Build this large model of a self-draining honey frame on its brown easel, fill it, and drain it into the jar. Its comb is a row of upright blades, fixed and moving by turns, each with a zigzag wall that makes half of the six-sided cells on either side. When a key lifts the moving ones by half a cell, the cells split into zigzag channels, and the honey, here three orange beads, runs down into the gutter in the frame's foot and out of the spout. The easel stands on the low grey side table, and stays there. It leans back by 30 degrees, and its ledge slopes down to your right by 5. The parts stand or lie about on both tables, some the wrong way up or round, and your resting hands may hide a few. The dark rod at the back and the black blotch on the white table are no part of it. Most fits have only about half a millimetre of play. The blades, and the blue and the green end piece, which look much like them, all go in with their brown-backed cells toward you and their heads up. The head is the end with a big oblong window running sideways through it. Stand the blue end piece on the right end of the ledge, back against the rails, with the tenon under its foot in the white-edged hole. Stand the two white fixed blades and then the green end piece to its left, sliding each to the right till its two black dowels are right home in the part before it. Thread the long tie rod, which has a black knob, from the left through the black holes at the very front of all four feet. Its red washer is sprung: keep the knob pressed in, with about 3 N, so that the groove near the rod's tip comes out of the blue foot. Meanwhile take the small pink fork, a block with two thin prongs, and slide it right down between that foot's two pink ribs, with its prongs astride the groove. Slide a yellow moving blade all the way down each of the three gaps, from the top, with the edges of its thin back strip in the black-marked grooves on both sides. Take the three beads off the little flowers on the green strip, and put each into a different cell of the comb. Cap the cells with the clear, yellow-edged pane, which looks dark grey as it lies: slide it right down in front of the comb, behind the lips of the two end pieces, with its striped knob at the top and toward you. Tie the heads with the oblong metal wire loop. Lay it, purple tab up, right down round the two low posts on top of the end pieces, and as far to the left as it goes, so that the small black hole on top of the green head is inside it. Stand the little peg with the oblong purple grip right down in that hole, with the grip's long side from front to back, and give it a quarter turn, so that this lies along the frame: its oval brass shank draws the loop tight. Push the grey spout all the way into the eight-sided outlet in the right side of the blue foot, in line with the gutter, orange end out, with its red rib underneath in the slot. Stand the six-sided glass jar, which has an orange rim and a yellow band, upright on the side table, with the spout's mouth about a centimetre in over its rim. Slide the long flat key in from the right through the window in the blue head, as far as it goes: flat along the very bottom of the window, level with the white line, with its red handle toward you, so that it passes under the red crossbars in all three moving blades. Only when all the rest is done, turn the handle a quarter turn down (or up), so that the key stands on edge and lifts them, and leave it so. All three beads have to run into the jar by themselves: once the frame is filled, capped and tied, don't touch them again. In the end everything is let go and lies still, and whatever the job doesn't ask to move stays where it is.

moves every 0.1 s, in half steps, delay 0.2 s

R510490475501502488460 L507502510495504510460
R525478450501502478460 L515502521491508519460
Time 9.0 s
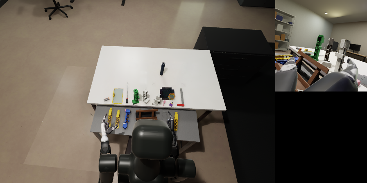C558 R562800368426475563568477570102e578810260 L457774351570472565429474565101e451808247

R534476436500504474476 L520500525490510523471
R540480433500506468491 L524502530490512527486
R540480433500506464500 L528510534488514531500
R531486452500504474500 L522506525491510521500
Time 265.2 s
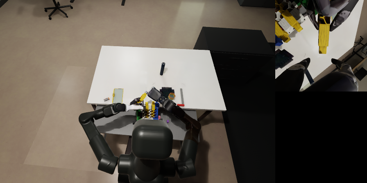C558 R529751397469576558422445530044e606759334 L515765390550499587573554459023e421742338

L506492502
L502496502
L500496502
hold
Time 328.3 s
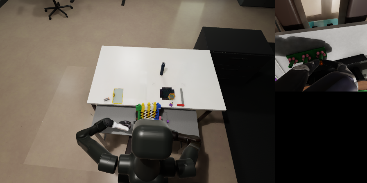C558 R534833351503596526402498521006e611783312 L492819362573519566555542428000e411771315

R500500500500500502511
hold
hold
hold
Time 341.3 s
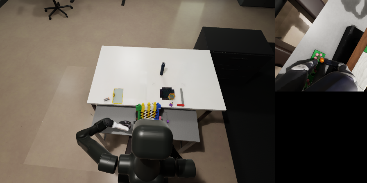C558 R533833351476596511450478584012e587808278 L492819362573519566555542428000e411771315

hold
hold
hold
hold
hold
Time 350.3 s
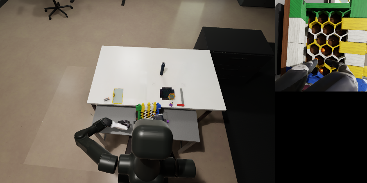C558 R540808373460560569490422562015e577810269 L488814364569518570561537430014e408769313

R537510451502484470513 L478464536487466485508e488512469
R543516459504480466508 L476472536487466485505e492520468
R546518463503480462500 L478474534487464483500
R548516471503480462500 L480478531487466485500
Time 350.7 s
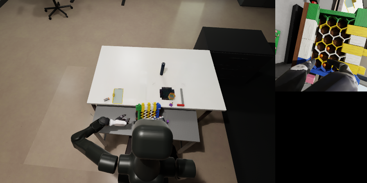C558 R544807365462565566471424558025e586809265 L483806372552518584580525445037e405768309

R544514473505478462500 L480478531487468485500
R547518479505478462500 L478478534487466485500
R547518481505478462500e603454515 L480480533487466485500
R549522487503480462500e604448521 L482482533487468485500
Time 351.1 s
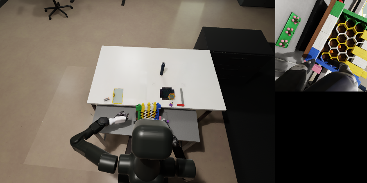C558 R551810359468571563446431549025e602805264 L479801379532522592593510465037e404770306

R556520494505480460500 L486486533487468485500
R556520500507480459500 L486486533487468485500e512524495
R550524499505480462500 L488488533487468483500e516526497
R548524503506480464500e577436539 L486490533487468483500
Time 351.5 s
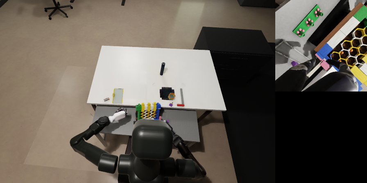C558 R558814356476575562425445537025e617797267 L475798387512528595599499488037e405772305

R549524507506480464500e577430547 L486492533487468483500
R561520518507480459500 L486490535487468483500
R562516526509482459500 L488490537489468483500
R552522523505480462500 L488492537489468485500
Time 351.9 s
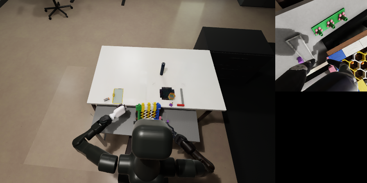C558 R564820356483578561410463523025e628787274 L471796394493537593598487513037e408776306

R548524523506480464500e538440554 L489496539487468485500
R550524531508480465500e534438562 L489494539489468483500
R557518544510482463500 L489494539489468483500
R548514553510488471500 L489498539489466483500
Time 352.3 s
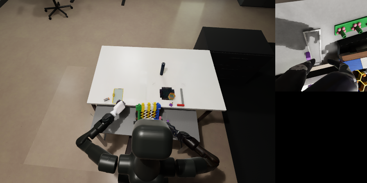C558 R571828357491580560401484507025e633780282 L467796401475547585590479537038e413779309

R527518546507490482500 L489498541489466483500
R516520535503494488500e497480544 L491502541489468481500
R510516527501496492500e497478542 L491502541489468483500
R510502527504498494500 L491504541489466483500
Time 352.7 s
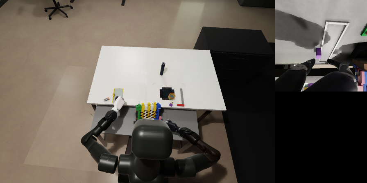C558 R577833365499578563400499499025e635775290 L463797409462557573576474560038e421783314

R512496527504500496500 L493506541489468481500
R507500512 L493508541489468481500
R504502504 L489510541487466483500
Re505486512 L491512541487466483500
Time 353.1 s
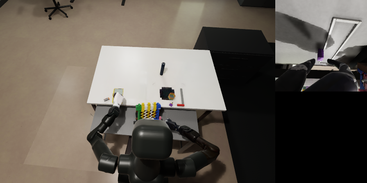C558 R579833369500577564400502497025e634773295 L459800416453568557556473578038e430784320

Re505484512 L493512543489468483500
R506494506 L495518542489468483500
R511490509 L495520538489468483500
R506500500 L500510526493480488500
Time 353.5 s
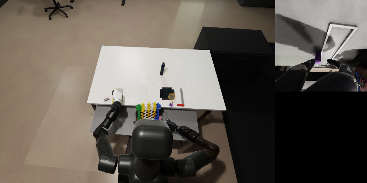C558 R578833369499577564400502497025e634772296 L455804423449577538533476591038e440783327

R502504498 L501510520495490492500
R500502498 L497516516498492494500e533500510
L495518512498492494500e533504508
Re503488508 L503518510498494494500
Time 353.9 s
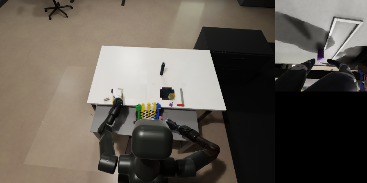C558 R578834369500577564400503497025e634771297 L453807428450581529520478595038e447781332

Re503488510 L501512510498496496500
R502496504 L499508510500496498500
R500496504 L497506510500496498500
L499508510500496498500
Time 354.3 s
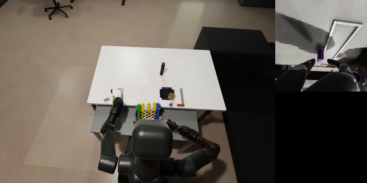C558 R579833369500577564400503497025e635770297 L452811429451583526516480597038e451781333

L499504508500496498500
L502500506e516502503
L502496504e514504501
L506500502
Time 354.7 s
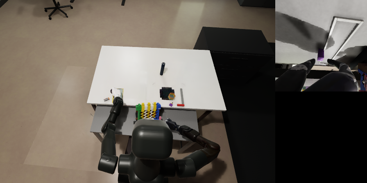C558 R578833369500577564400502497025e635770298 L451812430451584524513480597038e453781334

L504500502
hold
hold
hold
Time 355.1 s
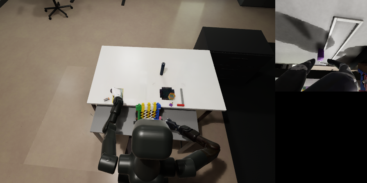C558 R578833369500577564400502497026e635770298 L451812430452584524513480597038e454781334

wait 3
L496508502
L492512503
L492514503
L494512502
L494512502
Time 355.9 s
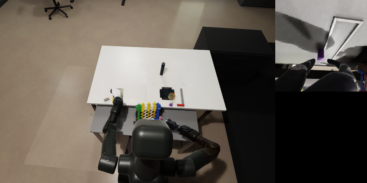C558 R578833369500577564400502497026e635770298 L451814431451584525514480597038e454781335

L492510505
L492510505
L496504502
hold
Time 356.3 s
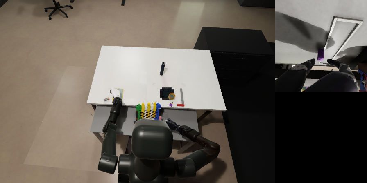C558 R578833369500577564400502497026e635770298 L449817432451584524514480597038e455780335

L500498502500500498460e512504499
L500498502500500498460e512504499
L504502500500498496478
L502500500500500500478
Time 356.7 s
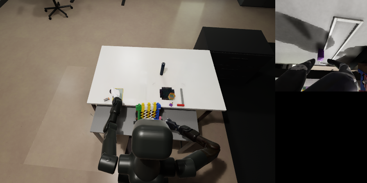C558 R578833369500577564400502497026e635770298 L449817432451584524514480597028e456780335

L500500500500500500478
hold
hold
hold
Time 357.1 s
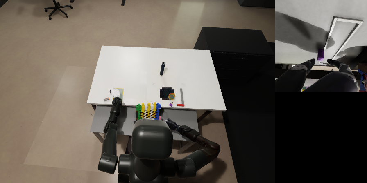C558 R578833369500577564400502497026e635770298 L449817432452584524513480597028e456781335

hold
hold
L498484498
L496468498
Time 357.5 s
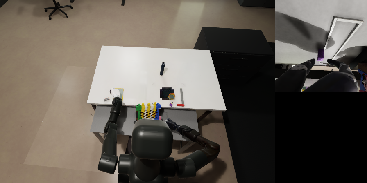C558 R578833369500577564400502497026e635770298 L449817432452584524513480597028e456781335

L499448488502504506490
L501432480507506510490
L514414469513514515490
L525406460517522519490
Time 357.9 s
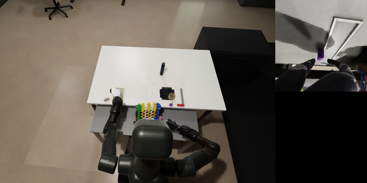C558 R578833369500577564400502497026e635770298 L451808430451583526517480596028e453782333

L535402460520526523490
L537406461520526525490
L546410465520526525490
L552410466520528523490
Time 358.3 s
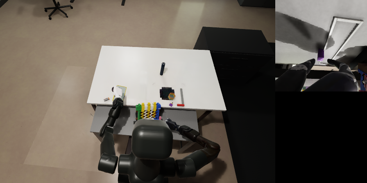C558 R578833369500577564400502497026e635770298 L459789422446571544537473589028e447785329

L558416466520528523490
L562418466520528523490e459468513
L566424465520528525490e457458519
L566424465520528525490
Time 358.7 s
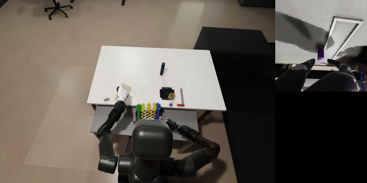C558 R578833369500577564400502497026e635770298 L471774415446556563558470576028e442784328

L562436468517526521490
L560450470515524519490e477458522
L548462475513520515490e475454522
L546462475513520517490
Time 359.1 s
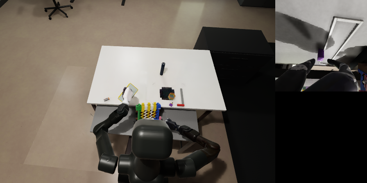C558 R578833369500577564400502497026e635770298 L484763409453540578575472560028e437777331

L552464472513520517490
L548472475511518513490
L552476474513520515490e490456523
L560476470513524517490e490448527
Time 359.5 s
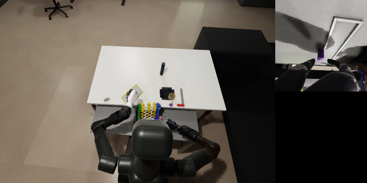C558 R578833369500577564400502497026e635770298 L494758404460530587585477547028e435771335

L548476475511520515490
L549480477513520513490
L558490470513522517490
L550496473509520513490e503460520
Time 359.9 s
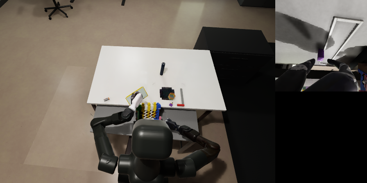C558 R578833369500577564400502497026e635770298 L504755399470519594593483533028e435765338

L554498472509522513490e503454522
L558496472513526519490
L545496479511520513490
L543508477511520515490
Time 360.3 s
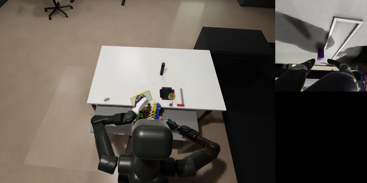C558 R578833369500577564400502497026e635770298 L516756393484510598598493516028e436760341

L552518472513524519490e511470515
L558532472511528521490e513470517
L553526480513528519490
L535518490509518511490
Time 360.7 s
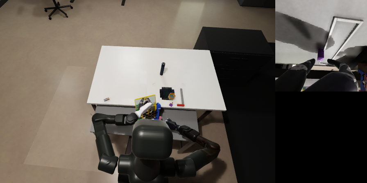C558 R578833369500577564400502497026e635770298 L526760387501502600600506499028e438757343

L520524501504510506490
L515524507504508504490
L509528509502506504490e502496502
L505524508e502496502
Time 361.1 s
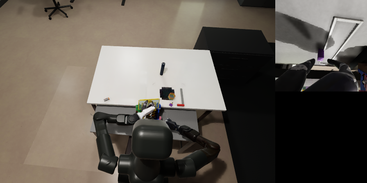C558 R578833369500577564400502497026e635770298 L532765386512497599599513489028e439756344

L504518506502504504490
L506508506
L504510506502502502490
L504510506502504500490
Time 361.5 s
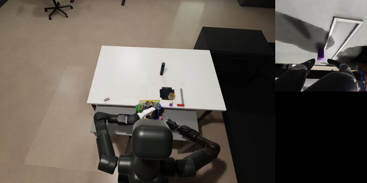C558 R578833369500577564400502497026e635770298 L532770387514498599598515486028e440756344

L504512506
L502510506502502500490
L500506502
hold
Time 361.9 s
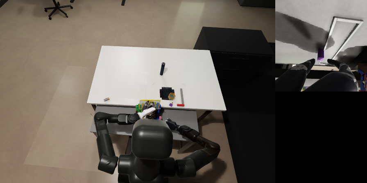C558 R578833369500577564400502497026e635770298 L533772388517496599597516484028e440757344

hold
L500496500
L500496500
hold
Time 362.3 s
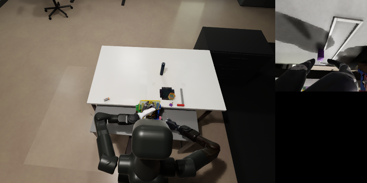C558 R578833369500577564400502497026e635770298 L533773388517497599597516484028e440757344

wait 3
L500504502
L502510504
L502516504
L504518502
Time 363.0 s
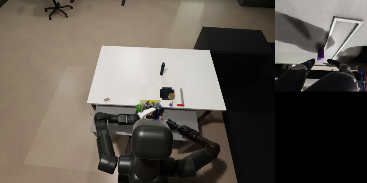C558 R578833369500577564400502497026e635770298 L533772389516496599598516484028e441758344

L502520500500498500490
L502512500
L502506498
hold
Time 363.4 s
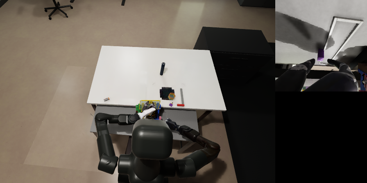C558 R578833369500577564400502497026e635770298 L534775389516495599598516485028e441759343

hold
hold
L498504504
L496506504
L496508504
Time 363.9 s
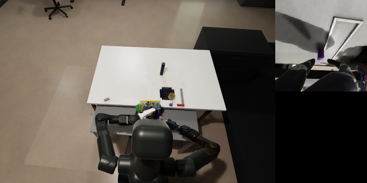C558 R578833369500577564400502497026e635770298 L534776389516496599598516485028e441760343

L496508504
L498508500
L502508496
L502510494
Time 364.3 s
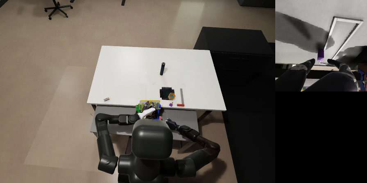C558 R578833369500577564400502497026e635770298 L533776390516495599598515485028e441760343

L500512494
L502512498
L506514500
L504512496498498498490
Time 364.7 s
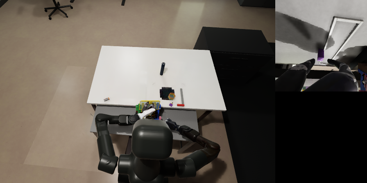C558 R578833369500577564400502497026e635770298 L534777389516495599598516485028e442761343

L502512494
L499514492498498498490
L497516492
L495518492494498498490
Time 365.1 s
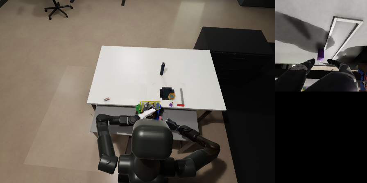C558 R578833369500577564400502497026e635770298 L534778389514494599598514487028e442763342

L495520492492498497490
L495520492492498497490
L496520494492498497490
L496516494492498497490
